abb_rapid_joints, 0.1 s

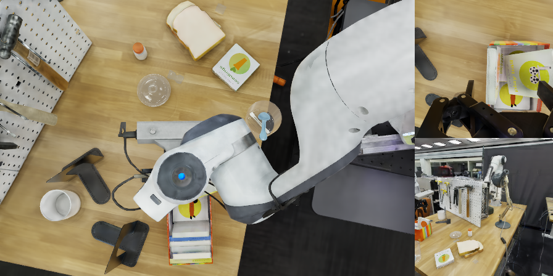R joints 14 25 14 -120 -19 149 -62, 536 279 165, 12 -3 -99, -97 -23 -11, 88. Camera 455 297 1063, 3 -13 -99, -98 -21 0
MoveAbsJ [14.3,25.1,14.0,-120.5,-18.6,149.2,-62.0], vmax, fine, tool0;
g_MoveTo 87.7;

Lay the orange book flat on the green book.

MoveAbsJ [12.3,29.4,15.9,-115.2,-15.0,144.4,-66.2], vmax, fine, tool0;
